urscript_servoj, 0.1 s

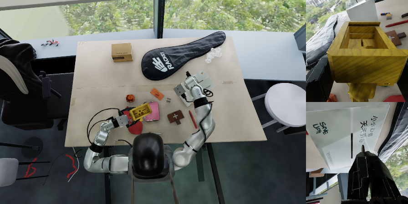R joints -116 -63 100 35 1 -14 72, 393 -245 202, 38 -25 -89, 84 49 22, 1. L joints -7 58 5 -35 -37 14 -41, 250 66 163, 42 -89 -18, -87 -34 -35, 62. Camera 3 -15 1039, 33 -2 -94, -6 -100 0
servoj([-2.0223, -1.1072, 1.7469, 0.6034, 0.0128, -0.2498, 1.2534]) # right
rq_move(251) # right
servoj([-0.1294, 1.0081, 0.0817, -0.6063, -0.6432, 0.2512, -0.7190]) # left
rq_move(62) # left

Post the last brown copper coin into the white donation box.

servoj([-1.9857, -1.0465, 1.7769, 0.7312, -0.0217, -0.3026, 1.2476]) # right
rq_move(255) # right
rq_move(189) # left
